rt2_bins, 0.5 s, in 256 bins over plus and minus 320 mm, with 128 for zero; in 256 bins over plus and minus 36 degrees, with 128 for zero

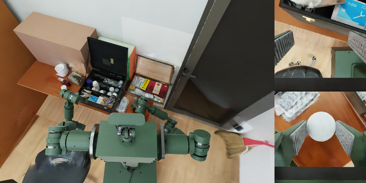R 396 -27 107, 28 19 -94, 57 -82 1, 48. L 392 433 143, 28 -1 -96, -1 -100 1, 85. Camera -178 -44 1395, 48 0 -88, 3 -100 2

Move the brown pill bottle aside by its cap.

0 128 128 140 128 128 128 135 128 128 128 128 128 128 0
